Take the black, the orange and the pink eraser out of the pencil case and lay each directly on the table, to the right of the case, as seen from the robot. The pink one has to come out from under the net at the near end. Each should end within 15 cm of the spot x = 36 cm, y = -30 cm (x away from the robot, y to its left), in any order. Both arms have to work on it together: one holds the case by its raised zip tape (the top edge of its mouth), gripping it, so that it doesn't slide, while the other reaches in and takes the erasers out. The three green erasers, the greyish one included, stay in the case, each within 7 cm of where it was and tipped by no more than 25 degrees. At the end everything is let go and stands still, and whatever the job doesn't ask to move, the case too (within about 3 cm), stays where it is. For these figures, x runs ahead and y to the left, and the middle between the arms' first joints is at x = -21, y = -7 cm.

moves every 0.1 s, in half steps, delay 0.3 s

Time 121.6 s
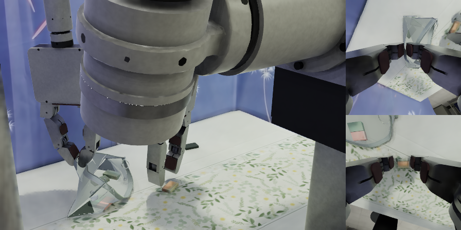C522 R496635491489599505552501585061e583507516 L445625486504600499597496474019e486482429

hold
hold
hold
hold
hold
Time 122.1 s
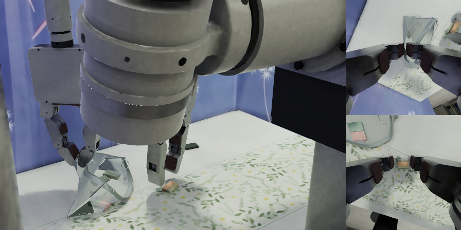C522 R496635491489599505552501585061e583507516 L445625486504600499597496474019e486482429

hold
hold
hold
hold
hold
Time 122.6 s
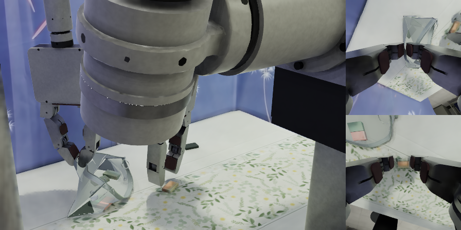C522 R496635491489599505552501585061e583507516 L445625486504600499597496474019e486482429

hold
hold
hold
hold
hold
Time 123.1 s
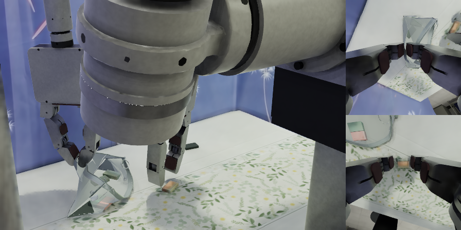C522 R496635491489599505552501585061e583507516 L445625486504600499597496474019e486482429

hold
hold
hold
hold
hold
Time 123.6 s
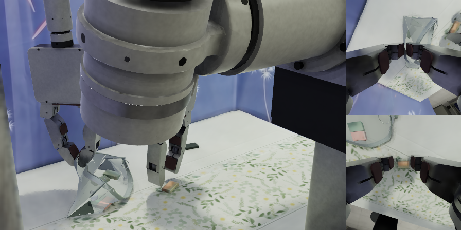C522 R496635491489599505552501585061e583507516 L445625486504600499597496474019e486482429

hold
hold
hold
hold
hold
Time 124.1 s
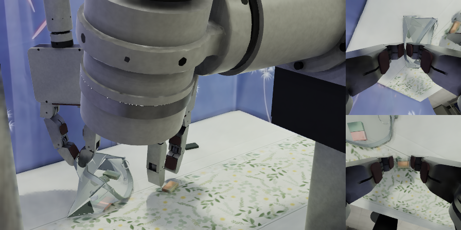C522 R496635491489599505552501585061e583507516 L445625486504600499597496474019e486482429

hold
hold
hold
hold
hold
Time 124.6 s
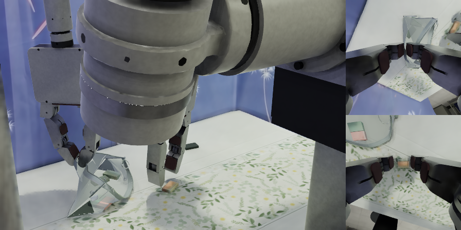C522 R496635491489599505552501585062e583507516 L445625486504600499597496474019e486482429

hold
hold
hold
hold
hold
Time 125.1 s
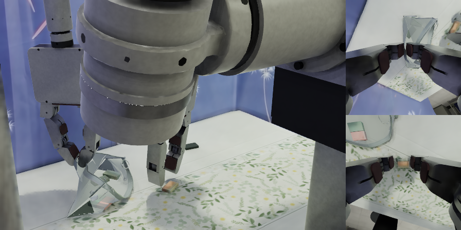C522 R496635491489599505552501585061e583507516 L445625486504600499597496474019e486482429

hold
R504506498
R507510497498500499500
R509516497498502496500e495482487
R511520495e492476480
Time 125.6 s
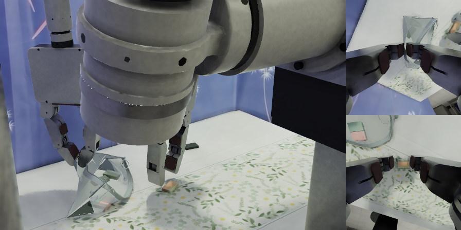C522 R496635491489599505552501585061e583507516 L445625486504600499597496474019e486482429

R504520501501500498496
R504520501500500500493
R501516498e497490491
R502510501e496484485
R501504503501500498492
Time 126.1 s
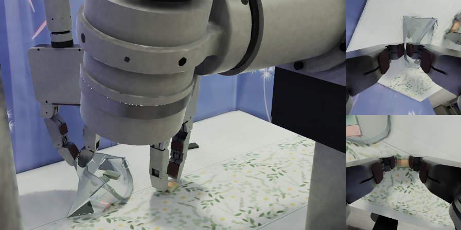C522 R497639490490599505553501585053e582505513 L445625486504600499597496474019e486482429

R501502503500500500495
R501504498
R500504500500500500495e497490491
R500502500500500500489e496490488
R501500503501500498495
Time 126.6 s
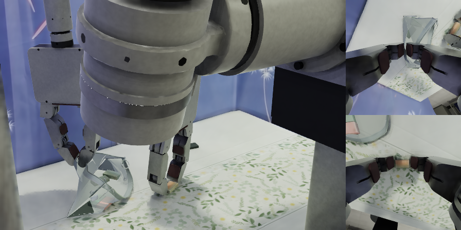C522 R498641490490599504553502585046e581503512 L445625486504600499597496474019e486482429

R502500501501500498511
hold
hold
R499500502500502500506
hold
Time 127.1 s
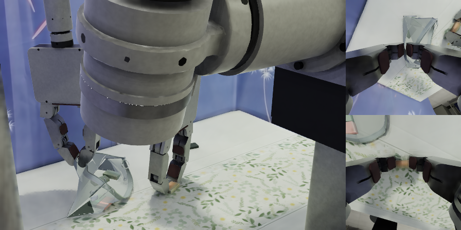C522 R498641490491599505552501585035e581502511 L445625486504600499597496474019e486482429

hold
hold
hold
hold
hold
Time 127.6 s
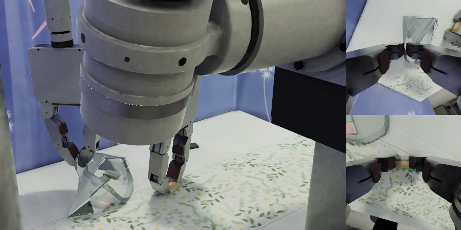C522 R498641490491599505553501585036e581502510 L445625486504600499597496474019e486482429

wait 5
R500498500
R500494500
R501492498
R501490498
R500488500
R499488502
R497492501
Re501488496
Re501490496
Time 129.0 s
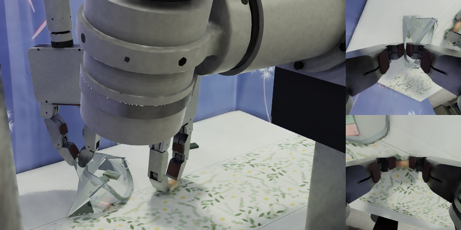C522 R498640490491599505553501585036e581501510 L445625486504600499597496474019e486482429

hold
hold
hold
hold
hold
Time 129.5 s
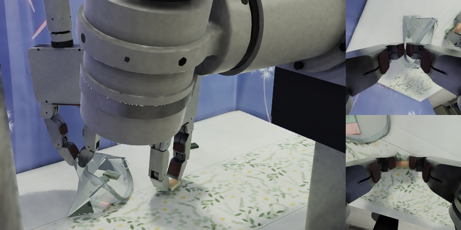C522 R498639489491600504553501585036e581500510 L445625486504600499597496474019e486482429

R504498505
R505498511
R510496524500506500500
R515494535498510499500
R521496551498512499500
R526498561498514499500
R530500569499516497500
R531502575499518497500e523488530
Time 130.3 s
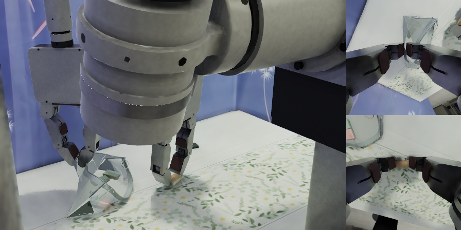C522 R500638496491600504557501582036e583498513 L445625486504600499597496474019e486482429

R533502576498518499500
R533500579498518499500
R533502579497518498500
R533502576498518496500
R531502572499516497500e520496521
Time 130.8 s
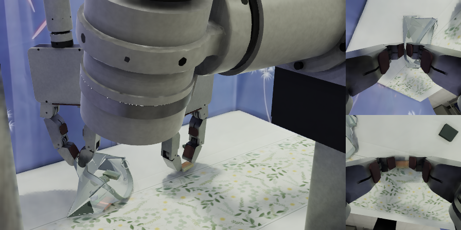C522 R508638514493600504568502573036e590496522 L445625486504600499597496474019e486482429

R527502567498516499500
R525502559498514499500
R520506548498512499500
R512512528498506499500
R507518515e496502495
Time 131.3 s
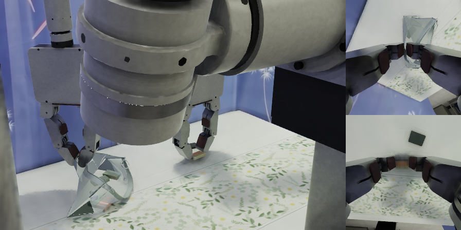C522 R516639532496600503579501562036e595496529 L445625486504600499597496474019e486482429

R504516505e492496490
R502512504
R500506500
hold
hold
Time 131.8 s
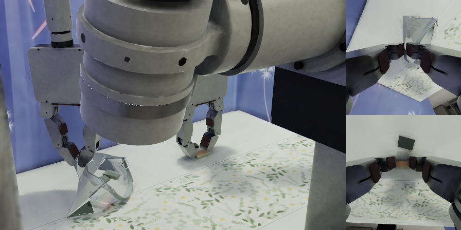C522 R519642537497600502581501559035e597497530 L445625486504600499597496474019e486482429

hold
R500500500500502500514
R500498500500502500514
R500496500500500500515
R500494500500500500511
R500484500500500500508
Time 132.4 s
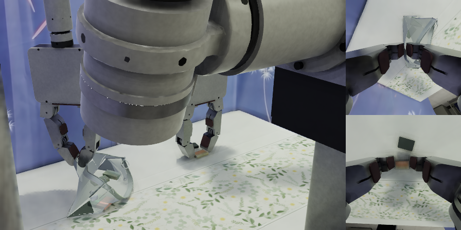C522 R519642537497600502581501559046e596497530 L445625486504600499597496474019e486482429

R500474500
R496468495500500500505
R495466489500502500506
R498480492
R499494497
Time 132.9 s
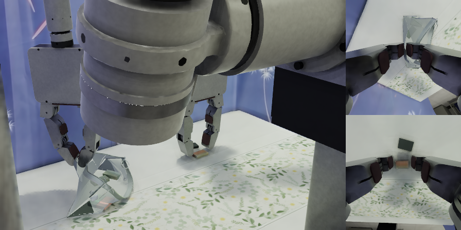C522 R519638538497600502581501558065e597495529 L445625486504600499597496474019e486482429

hold
hold
hold
hold
hold
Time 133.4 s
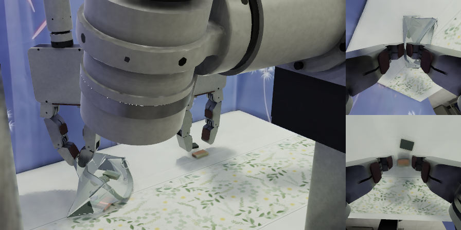C522 R518635537497600502581501558067e597493529 L445625486504600499597496474019e486482429

hold
hold
R493496485505500503500
R487492469508500506506
R477484438515500513516
R468478415522504517512
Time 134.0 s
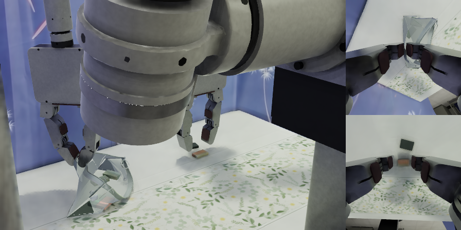C522 R518635536497600503582501557067e597491527 L445625486504600499597496474019e486482429

R469474401525500520515
R462474399527500521511e466430380
R464480400527492521510e470450380
R457486396523484523506
R457490403521474526500
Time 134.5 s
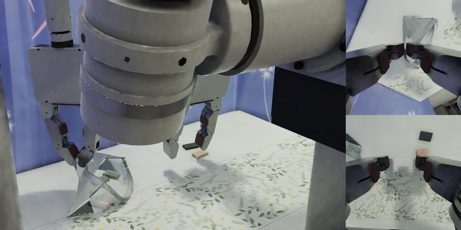C522 R509629516482596520584505554092e593475511 L445625487504600499597496474019e486482429

R457496410521466529500e480536508
R460504407520462528500e472574548
R460508400515462527500
R457508407510460524500
R457510417508458520500e488586557
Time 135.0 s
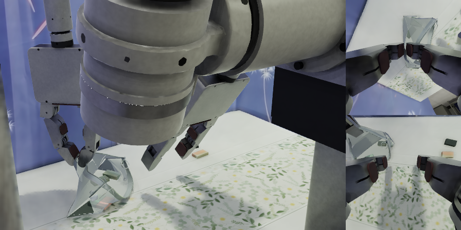C522 R496625492453582533569512571100e587472494 L445625487504600499597496474019e486482429

R450508434501454513500e513574591
R449512443494452505500
R453506463495458504500
R450504473497462505500
R458514481498474503500e523554555
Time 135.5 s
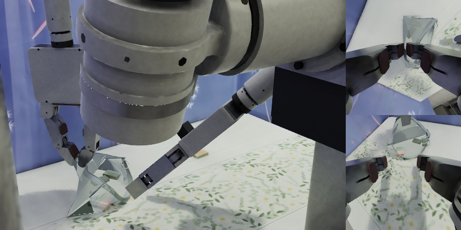C522 R484627467429570511532517593100e584492509 L445625487504600499597496474019e486482429

R463526497501488503500e509560533
R477524494
R485518497
R494508498
R499504497e504512508
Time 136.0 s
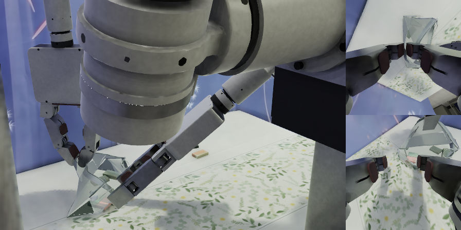C522 R473630463426567493508519598100e590502523 L445625487504600499597496474019e486482429

Re504510508
hold
hold
hold
R497500501497504501500
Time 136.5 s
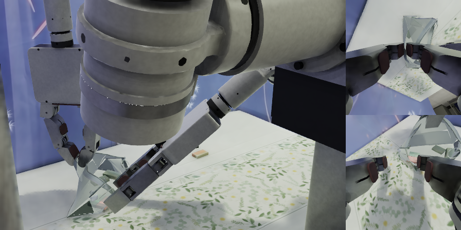C522 R471631462426567492507519598100e589506524 L445625487504600499597496474019e486482429

R494500501494506501500
R491500499491512499500
R487498498489516498500
R483496496491518499500e490524493
R485498497488518499500e492530497
R488502492487518498500
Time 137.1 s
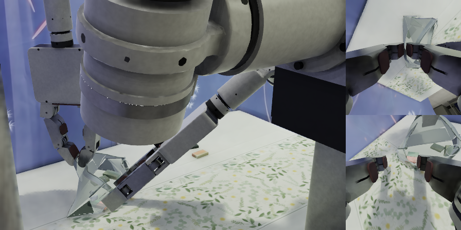C522 R470631463426567494514523596100e589507523 L445625487504600499597496474019e486482429

R488500497489518498500
R485498494491516499500e493526493
R485500497491514499500e497534498
R490506493491510499500
R490508493496504499500
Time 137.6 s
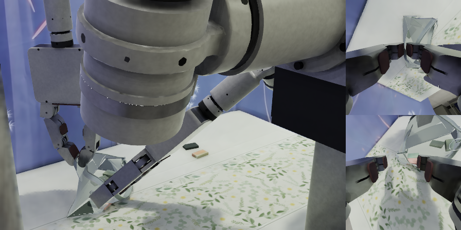C522 R466631463426568501530532590100e586511520 L445625487504600499597496474019e486482429

R493508495
R497504498e502526504
Re504524505
hold
hold
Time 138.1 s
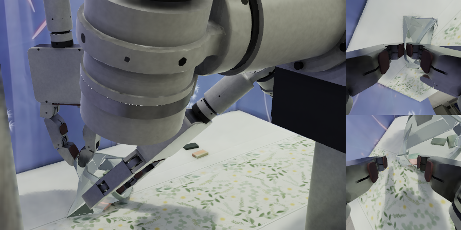C522 R463632462427568502535535587100e585516520 L445625487504600499596496474019e486482429

hold
R497502501
hold
R500502500
R500502500e505526506
R496502502e507530507
R493504503
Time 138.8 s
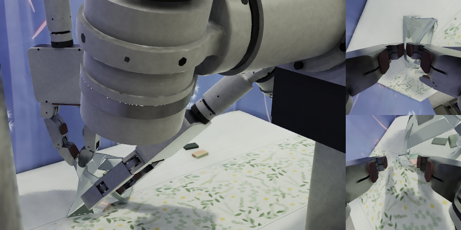C522 R463632461427568502535536586100e586519521 L445625487504600499596496474019e486482429

R490502508
R488502511
R487500513e504518505
R487500515e507520507
R490504515
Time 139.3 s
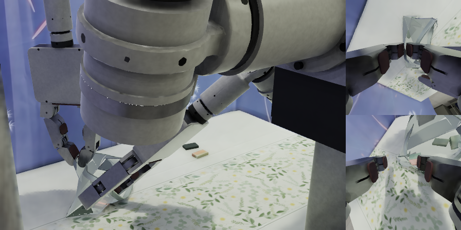C522 R461632462427568501535536586100e587523522 L445625487504600499596496473019e486482429

R490502515
R488500514
R487500515
R491500513e504516505
R493502510e505520506
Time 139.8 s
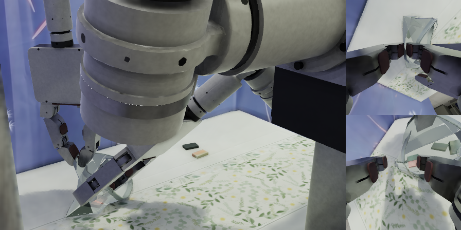C522 R458632465426568501535536586099e588525523 L445625487504600499596496473019e486482429

R497502505
R501500503
R502502501
hold
hold
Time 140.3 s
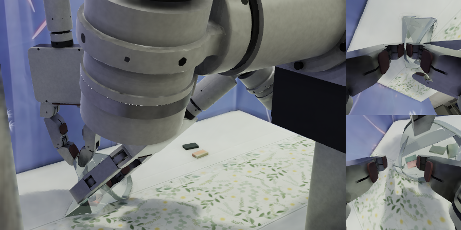C522 R456632468426568501535536586099e588527524 L445625487503600499596496473019e486482429

hold
R499500504
R499500512
R494500515
R489498519
R483500515
R476500510e496514492
R473500508e494516491
R475502505
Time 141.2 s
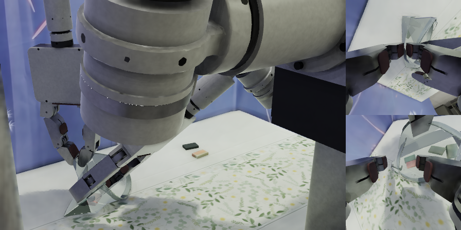C522 R455633469427568501535537586097e589527524 L445625487503600499596497473019e486482429

R476500500
R478500497
R486498485
R493500475
R495500472
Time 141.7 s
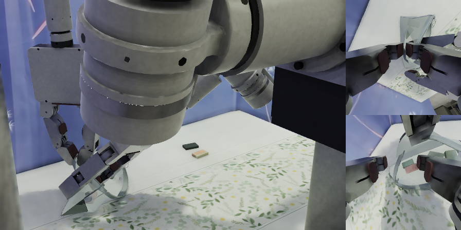C522 R448633473427568502535536586100e587528522 L445625487503600500596497473019e486482429

R495500472
R495500472
R495500472
R496500478
R499500484e498516492
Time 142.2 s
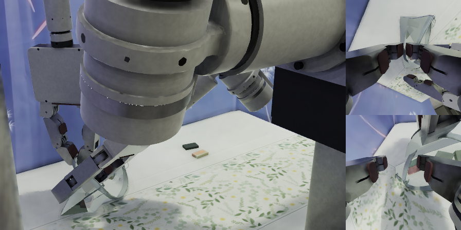C522 R446632468426568502535535587100e585529518 L445625487503600500596497473019e486482429

R500500493e499516497
R499502497
hold
hold
hold
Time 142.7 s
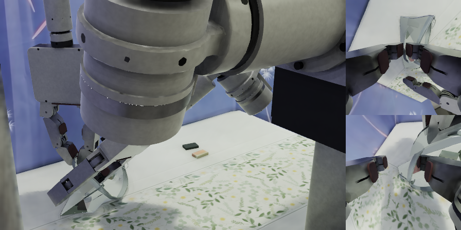C522 R444632465426568503536535587100e583531516 L445625487503600500596497473019e486482429

R504500501
R508500503
R513500502
R518502505
R519502504
R521502502
R518498505
